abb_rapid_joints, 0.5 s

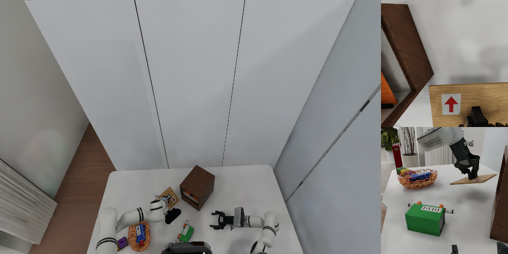R joints 28 113 -32 -32 -130 -95 52, 333 -146 80, 23 85 -48, 97 -24 3, 60. L joints -59 -94 150 76 145 58 -118, 468 135 85, 51 0 -86, -54 78 -32, 12. Camera -48 -35 1271, 69 -1 -72, -4 -100 -3
T_ROB_R: MoveAbsJ [28.4,112.9,-32.0,-31.6,-130.3,-95.3,52.4], vmax, fine, tool0;
T_ROB_R: g_MoveTo 60.0;
T_ROB_L: MoveAbsJ [-59.4,-94.3,149.6,76.5,144.6,58.5,-118.1], vmax, fine, tool0;
T_ROB_L: g_MoveTo 11.9;

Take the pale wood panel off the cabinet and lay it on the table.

T_ROB_L: MoveAbsJ [-66.0,-106.9,156.8,47.3,136.8,49.7,-86.3], vmax, fine, tool0;
T_ROB_L: g_MoveTo 0.0;
